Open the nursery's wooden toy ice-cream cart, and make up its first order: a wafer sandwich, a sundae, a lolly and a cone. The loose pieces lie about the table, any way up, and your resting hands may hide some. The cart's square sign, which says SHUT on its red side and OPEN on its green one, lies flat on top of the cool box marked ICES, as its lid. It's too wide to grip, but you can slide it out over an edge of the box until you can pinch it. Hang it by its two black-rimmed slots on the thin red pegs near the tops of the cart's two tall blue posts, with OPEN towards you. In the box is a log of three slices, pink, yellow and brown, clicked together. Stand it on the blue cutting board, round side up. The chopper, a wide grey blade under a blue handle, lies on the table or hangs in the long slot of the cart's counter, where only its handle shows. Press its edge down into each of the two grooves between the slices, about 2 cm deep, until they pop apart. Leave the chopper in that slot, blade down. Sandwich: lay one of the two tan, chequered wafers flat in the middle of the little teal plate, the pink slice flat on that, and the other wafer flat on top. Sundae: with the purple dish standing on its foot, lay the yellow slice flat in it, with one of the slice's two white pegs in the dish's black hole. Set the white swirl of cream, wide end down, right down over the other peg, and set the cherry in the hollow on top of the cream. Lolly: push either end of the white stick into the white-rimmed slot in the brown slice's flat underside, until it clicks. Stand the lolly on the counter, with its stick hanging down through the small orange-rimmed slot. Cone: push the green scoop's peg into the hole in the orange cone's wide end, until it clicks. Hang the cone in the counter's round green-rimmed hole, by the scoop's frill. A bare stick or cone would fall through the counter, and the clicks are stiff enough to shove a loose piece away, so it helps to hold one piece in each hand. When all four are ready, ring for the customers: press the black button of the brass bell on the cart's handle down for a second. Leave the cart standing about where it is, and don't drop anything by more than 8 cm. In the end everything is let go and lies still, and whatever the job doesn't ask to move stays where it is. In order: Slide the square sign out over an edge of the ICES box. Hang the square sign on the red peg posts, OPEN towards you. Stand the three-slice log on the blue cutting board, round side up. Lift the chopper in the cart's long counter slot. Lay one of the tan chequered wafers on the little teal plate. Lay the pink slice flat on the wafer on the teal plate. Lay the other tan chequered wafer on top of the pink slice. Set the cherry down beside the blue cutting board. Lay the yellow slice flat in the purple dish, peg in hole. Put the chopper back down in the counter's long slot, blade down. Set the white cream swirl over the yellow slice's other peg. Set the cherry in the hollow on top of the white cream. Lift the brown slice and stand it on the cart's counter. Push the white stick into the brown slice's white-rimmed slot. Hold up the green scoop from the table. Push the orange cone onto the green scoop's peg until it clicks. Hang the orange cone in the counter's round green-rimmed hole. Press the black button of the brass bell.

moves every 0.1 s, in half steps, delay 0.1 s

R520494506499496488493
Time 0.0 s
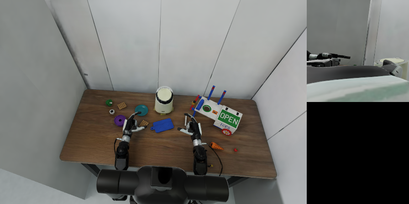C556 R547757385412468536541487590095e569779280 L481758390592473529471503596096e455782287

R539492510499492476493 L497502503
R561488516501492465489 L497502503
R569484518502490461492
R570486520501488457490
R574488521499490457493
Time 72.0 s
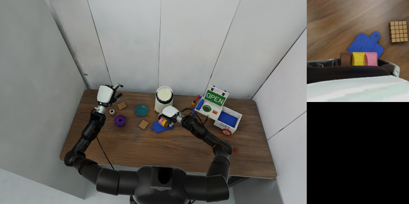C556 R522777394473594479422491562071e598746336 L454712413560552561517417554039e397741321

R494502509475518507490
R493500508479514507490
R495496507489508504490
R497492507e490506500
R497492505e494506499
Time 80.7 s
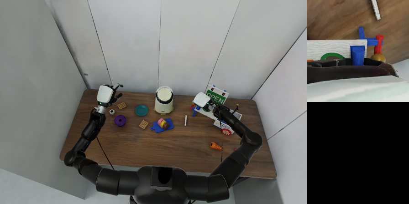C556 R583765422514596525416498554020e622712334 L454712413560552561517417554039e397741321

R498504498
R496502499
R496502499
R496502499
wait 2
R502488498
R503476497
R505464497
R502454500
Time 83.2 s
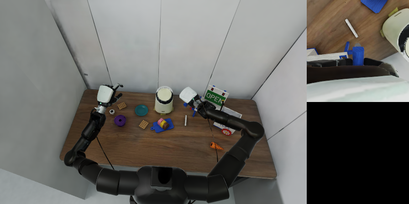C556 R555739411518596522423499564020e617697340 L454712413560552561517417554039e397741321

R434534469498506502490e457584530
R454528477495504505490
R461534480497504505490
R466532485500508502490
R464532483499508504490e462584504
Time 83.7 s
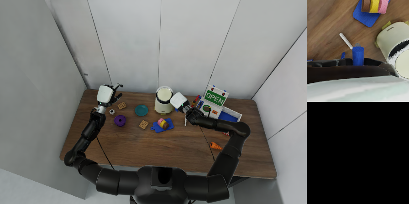C556 R543745406521595523425500567020e609710346 L454712413560552561517417554039e397741321

R461534480497504505490
R477526487
R484518491
R491512496e482550492
R491510496501504504490e479554490
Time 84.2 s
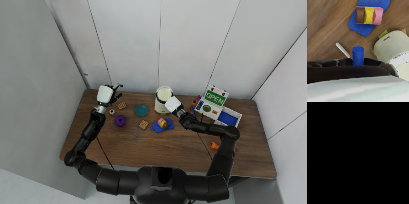C556 R536751403520595522427500568020e602722347 L454712413560552561517417554039e397741321

R491514494497504505490
R493514495
R495510497e479540490
R496508499502504500490e477548487
R495510497
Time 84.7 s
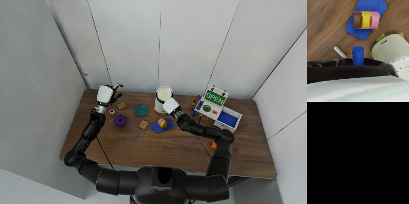C556 R533753402520595522427499569020e598731346 L454712413560552561517417554039e397741321

R499508496
R507500503e497512495
R509496504e499508496
R509496504
R509498504
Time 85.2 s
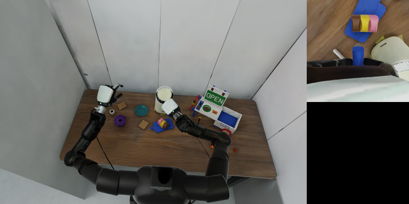C556 R531754401519596522428499569020e595736345 L454712413560552561517417554039e397741321

R507498503
R505498503
R502498502
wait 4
R480514494
R459526490499500496490
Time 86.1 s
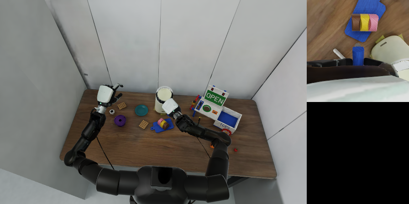C556 R532754401519596522429498570020e594737345 L454712413560552561517417554039e397741321

R439538482e432552496
R432540480497498497490e424562488
R453530481
R462528484
R467526491e459540480
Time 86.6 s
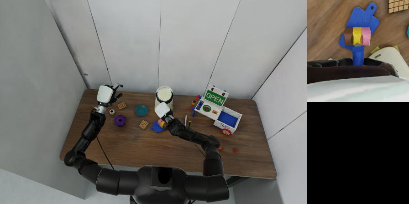C556 R521761398522595522429500570020e582745343 L454712413560552561517417554039e397741321

R474524491e460542478
R479528488
R491526498500498502490
R496526501
R500526498e488530474
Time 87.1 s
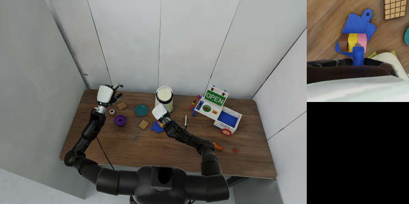C556 R517765398521595523428499570020e577752340 L454712413560552561517417554039e397741321

R499524496e486530474
R497518497
R495516495
R497522497
R497526497
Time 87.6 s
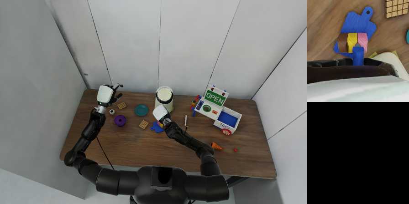C556 R518767399521595524429498570020e576756336 L454712413560552561517417554040e397741321

R499526494
R499518494e491514488
R497508497e490510490
R495504497
R496500499
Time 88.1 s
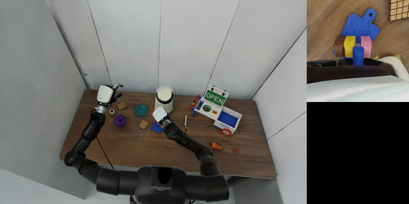C556 R518771398522595523428500570020e575758334 L454712413560552561517417554040e397741321

hold
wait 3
R498480500
R496460501
R500448500
R496436501
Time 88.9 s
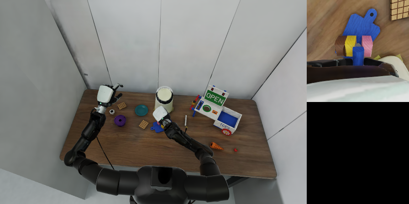C556 R519769397523595521429501570020e575757335 L454712413560552561517417554040e397741321

R515456493
R530476487
R537494484498500500490
R534502487
R528500488
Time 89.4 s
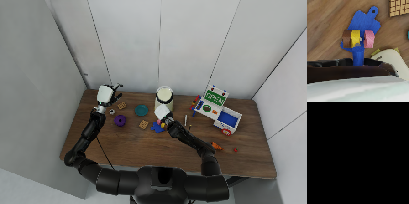C556 R522761396521595523428499570020e578754337 L454712413560552561517417554040e397741321

R522498489
R520500490
R518500490
R516500490
R516500490
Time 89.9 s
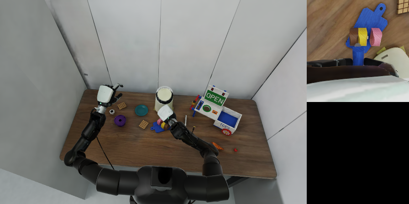C556 R526761394521595523428500570020e582754336 L454712413560552561517417554040e397741321

R514500491
R509502494e515492503
R505502497e509492504
R503502497
hold
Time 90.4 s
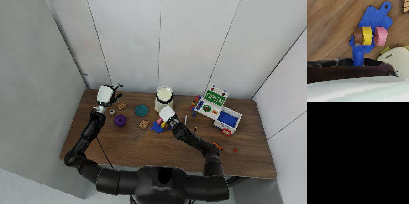C556 R528761392522595522429500570020e584754335 L454712413560552561517417554040e397741321

hold
R479508496
R462514496500498500490
R460514496
R477522497
R492526500
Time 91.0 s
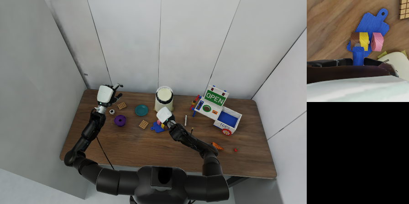C556 R524763392522595522428501569020e581755335 L454712413560552561517417554040e397741321

R500520500
R502522498
R500518500
R502518500
R502518500
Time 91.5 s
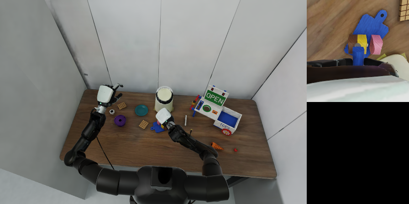C556 R523767392522595523427500569020e581757333 L454712413560552561517417554040e397741321

R502520500
R502524498
R503524497
R503516497
R502506500e496508491
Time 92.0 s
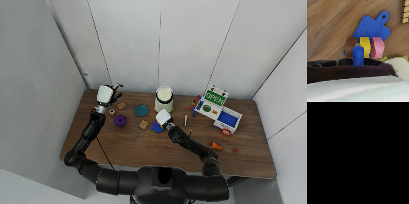C556 R523771392522595523427500569020e581759331 L454712413560552561517417554040e397741321

hold
hold
hold
hold
R498476502
R496456501
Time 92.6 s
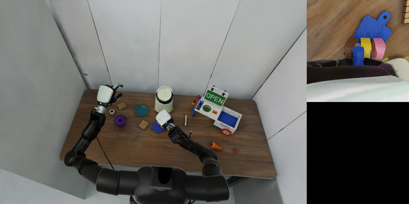C556 R524771392522595522428501569020e581759331 L454712413560552561517417554040e397741321

R503440503502498500490
R504428507504496499490
R535424521505488493490
R563422536504482489490
R591416552507482484490
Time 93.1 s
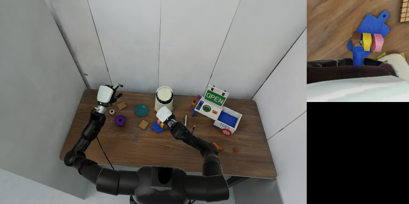C556 R526760392522595521423504564020e584751337 L454712413560552561517417554040e397741321

R600414558506484482490e613378531
R593430554505488487490e604382519
R590442550506492489490
R582458540500492490490
R554474525499498494490
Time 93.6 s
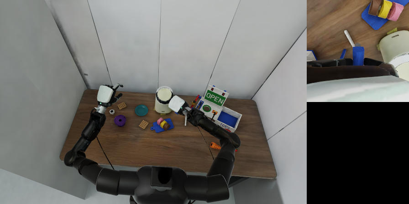C556 R545745402527592527415510552020e606729342 L454712413560552561517417554040e397741321

R555482527500500498490e545442490
R560486530498496500490e552434485
R581488536497498497490
R588496540498502498490
R580502538499502504490e538458476
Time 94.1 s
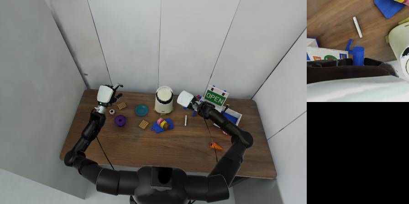C556 R557742409526593527413511547020e616718338 L454712413560552561517417554040e397741321

R579510534497504507490e534458476
R560510522
R554514521498506502490
R548518523501504506490
R550522522502506508490e516480486
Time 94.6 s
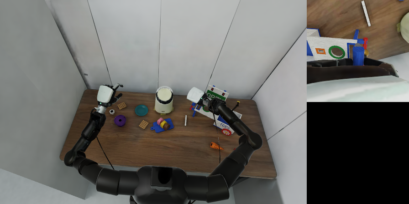C556 R571743416522594527413507549020e622712334 L454712413560552561517417554040e397741321

R548526516499506506490e516474488
R541518512498506502490
R529506512500506502490
R521502512
R521506510501502504490e504474499
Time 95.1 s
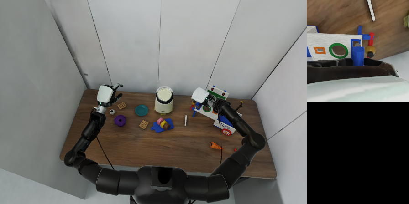C556 R579748420519595526414503551020e624710333 L454712413560552561517417554040e397741321

R518508508e506470499
R524506509502504500490
R521500510
R518500508503504503490
R516502507e502478502
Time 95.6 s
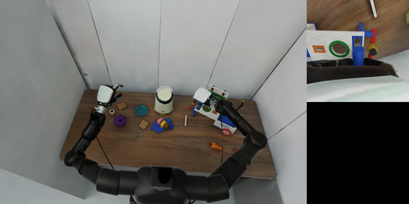C556 R582749421517595527414501551020e624707333 L454712413560552561517417554040e397741321

R511502504e500478502
R513502501
R505494505
R503492505
R503494503
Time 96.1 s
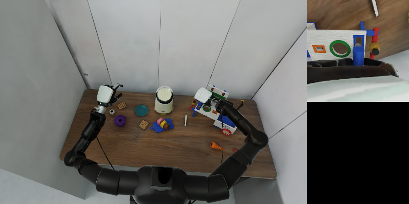C556 R583751421517595527414501552020e624705333 L454712413560552561517417554040e397741321

R502496502
hold
hold
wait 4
R498524500
R496544501498500498490
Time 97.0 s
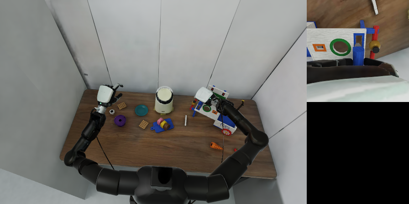C556 R584750422516595528415499553020e624705333 L454712413560552561517417554040e397741321

R496540499
R495546495
R498538498e493504506
R500536498e493500508
R501536496
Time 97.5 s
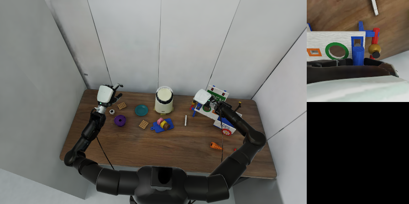C556 R583756423516594529415498552020e624707333 L454712413560552561517417554040e397741321

R503536495
R505538493
R505542493495502497490
R504548491493500497490
R501552487493500495490e493506508
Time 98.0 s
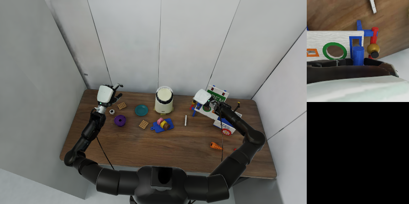C556 R583756424515594531415496553020e623707334 L454712413560552561517417554040e397741321

R503552487491500496490e493502508
R504550483491500494522
R506548482489500494522
R504548481489500494514
R502524489493500497500
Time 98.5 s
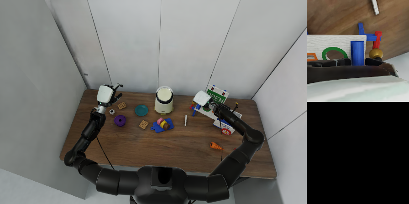C556 R584762423516594529415498553028e622707335 L454712413560552561517417554040e397741321

R499512494
R495504497
R498502498
hold
hold
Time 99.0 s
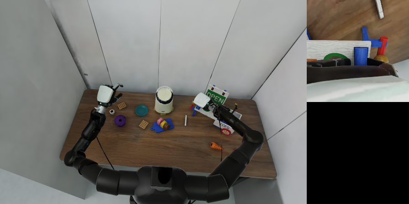C556 R584765422517595527415500553028e622708335 L454712413560552561517417554040e397741321

hold
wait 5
R498476498 L497518507492492500509
R497454497 L492538512484486499509
R495442497 L489556515475480499516
R502440500 L489568517471478500514
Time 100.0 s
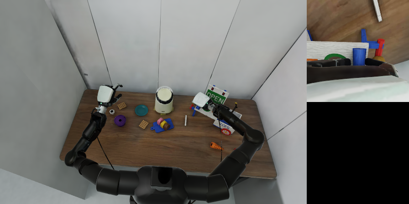C556 R582762421517595525415502553029e622706335 L452716415556556561513421560045e398743321

R502460502 L489570517471478498511e534540507
R502480502 L491568516471478498507e543546511
R502492502 L490568519470476494507
R504496499 L486568521471476496506
R504496501e500484500 L489566523470478494508
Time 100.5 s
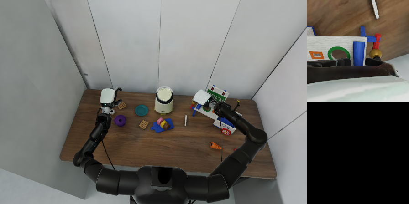C556 R582756421517595526415501553029e623703334 L449733420543572555500439580055e407751323

R504496501e500482502 L489564523470476492507
R505494503 L489562523470476494513e592544528
R503496503 L492560522472476494512
R502498502 L495562524472478494508
R500500500 L495564524470478494505
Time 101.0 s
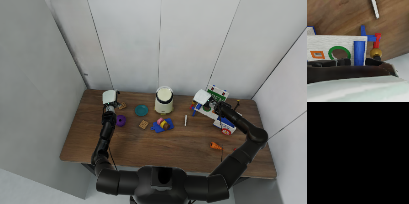C556 R582755421517595526415501553029e623701334 L445750426533584543481462590065e426761329

L491564524470476494505e577506537
L493564524470476494500e575500537
L497564525470478494500
L497558523472480496500
Re498488502 L497536517483486497500
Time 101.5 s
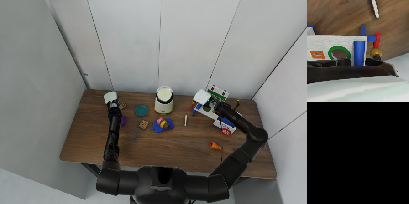C556 R583755421517595526415501553029e623701334 L442766432527593526462485591066e441762336

Re498486502 L499530515487488497500
L497530513485488497500e548488525
L499530513485490497500e548486525
L505524513489492496500
L504514509493494497500
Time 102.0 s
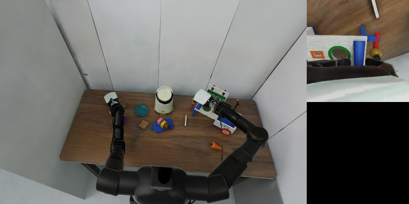C556 R583755421517595526415501553029e623699335 L439774435526595517452497588066e450759342

L500510508494496499500
L497510507496494499500e534490513
L497510507494494499500e542488514
L506512507495496495500
L506512509495496497500
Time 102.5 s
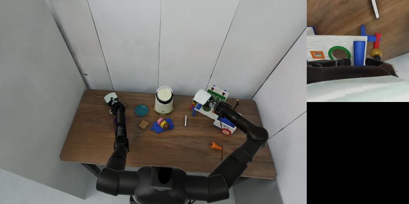C556 R583755421517595526415501553029e623699335 L438778436526596513448503585066e456757345

L500506508
L501500504e522490510
L500498502e522494506
L507498503
L505496503
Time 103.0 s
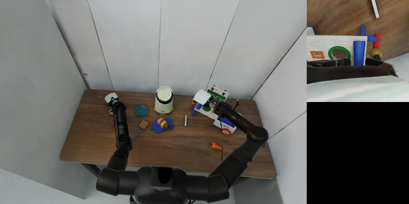C556 R583755421517595526415501553029e623699335 L438780437526596511446505584066e459755346

L501496504
L500496502
hold
hold
hold
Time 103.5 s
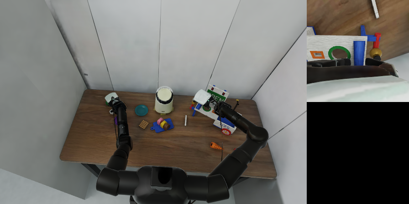C556 R583755421517595526415501553029e623699335 L439779437526596512446504584066e460755347

L502514502
L503524503
L505528503
L504526501e527496502
L504518499e531494504
L508516500
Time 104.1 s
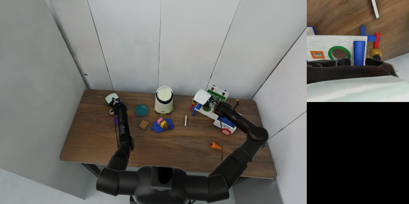C556 R583755421517595526415501553029e623699335 L438783438525596512446503584066e461755347

L507514503
L502516502
L502518500
L502512500e521494504
L502508500498500500460e521494504
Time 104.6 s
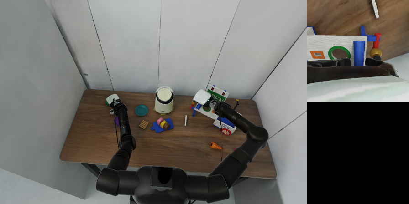C556 R583755421517595526415501553029e623699335 L439786438525596512446503584067e464755347

L506506499499500496460
L504504499500500498460
L502506498500500500460
L503506497500500498460
L502504498500500498460
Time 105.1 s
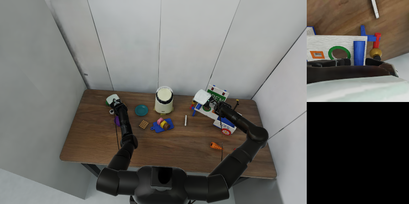C556 R583755421517595526415501553029e623699335 L440786439525596512446503584047e466754347

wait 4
L500472500
L500446500
L527434502502514502490
L556432504505528503490
L575456498502534502490
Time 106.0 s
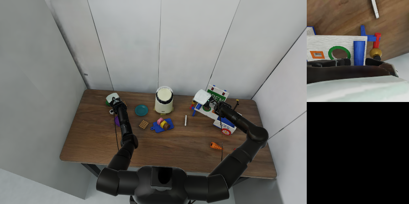C556 R583755421517595526415501553029e623699335 L442780437527596509451505587047e467753347

L578478494502536500490
L554490493502524502490
L550504487500522502490
L560512483500528500490
L556512484498526500490
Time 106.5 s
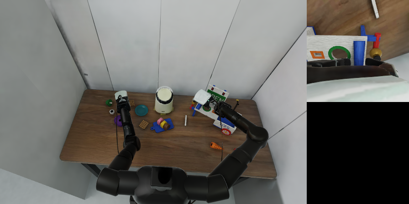C556 R583755421517595526415501553029e623699335 L459775436528596504474503597047e470755345

L550514483498522502490
L544510485500520500490
L542510485500520500490
L534512487500516500490e487516486
L522508489500510500490e481514490
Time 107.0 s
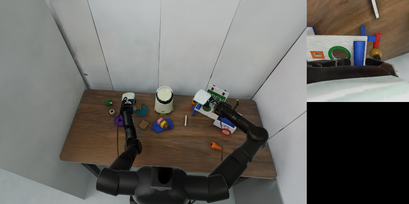C556 R583755421517595526415501553029e623699335 L471778432529596498493504600047e472758342

L514508491499508504490
L507506492498506502490
L509504494500506500490
L511504494500506502490
L511504496500506502490e483508496
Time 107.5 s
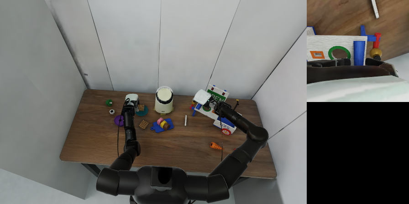C556 R583755421517595526415501553029e623699335 L475780430529596496500504600047e470760340

L513504495500508500490e479508496
L505504495
L497504497
L498502498
hold
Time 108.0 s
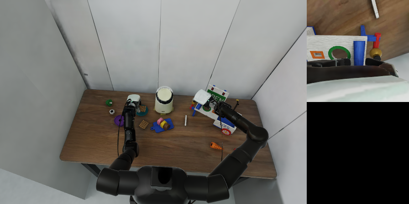C556 R583755421517595526415501553029e623699335 L478780429529596494505504600047e468761339

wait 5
L496506501502500498490
L495512503503500495490
L494514501503500493490
L496516499
L498518500
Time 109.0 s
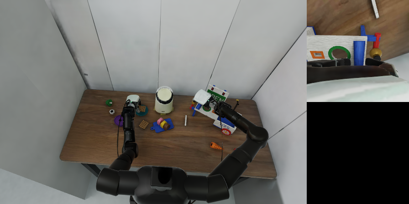C556 R583755421517595526415501553029e623699335 L477782429531595496504503600047e467762339

L500516500e482508494
L500510500502500498520e485506495
L496504499502500502520
L500502500500500500516
L502502500500500500506
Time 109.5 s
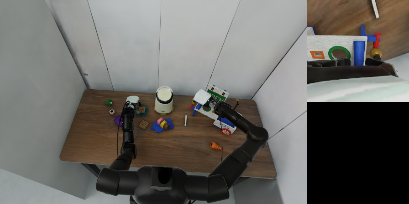C556 R583755421517595526415501553029e623699335 L477784429532595496504502600051e465763338

hold
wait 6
L498468500
L497436503502502500500
L517434484506512501508
L536444468511522502508
